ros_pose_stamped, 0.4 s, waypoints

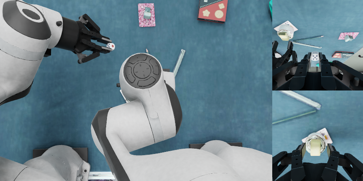R 220 5 79, -1 -1 -100, -100 4 1, 48. L 349 94 167, -1 -71 -70, 100 -2 0, 16. Camera 122 37 869, 14 -4 -99, -3 -100 4
right_pose: {position: {x: 0.2203, y: 0.0047, z: 0.0789}, orientation: {x: 0.694, y: -0.720, z: 0.000, w: 0.005}}
right_gripper: {position: 0.0477}
left_pose: {position: {x: 0.3495, y: 0.0937, z: 0.1670}, orientation: {x: 0.660, y: 0.645, z: -0.275, w: 0.270}}
left_gripper: {position: 0.0163}

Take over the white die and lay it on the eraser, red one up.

right_pose: {position: {x: 0.2975, y: 0.0142, z: 0.1629}, orientation: {x: 0.681, y: -0.701, z: -0.145, w: -0.151}}
right_gripper: {position: 0.0478}
left_pose: {position: {x: 0.3496, y: 0.0938, z: 0.1670}, orientation: {x: 0.660, y: 0.646, z: -0.274, w: 0.269}}
left_gripper: {position: 0.0000}
